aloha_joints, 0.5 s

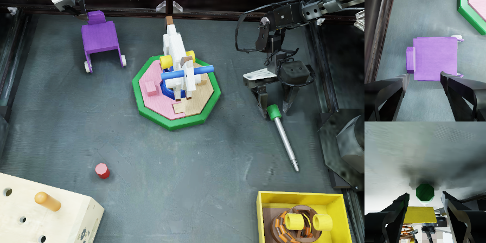R joints -47 19 33 20 78 -163, 103 -275 20, -66 -19 -73, 26 -97 2, 50. L joints 55 2 18 -15 55 47, 302 206 139, 8 -32 -94, -97 -25 1, 38. Camera -261 -11 699, 44 -4 -90, 1 -100 5
[0.960, 0.038, 0.322, -0.258, 0.966, 0.820, 0.64, -0.825, 0.339, 0.579, 0.343, 1.355, -2.837, 0.85]

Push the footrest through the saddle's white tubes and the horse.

[0.993, 0.077, 0.279, -0.269, 0.964, 0.848, 0.63, -0.825, 0.339, 0.580, 0.343, 1.355, -2.837, 0.85]
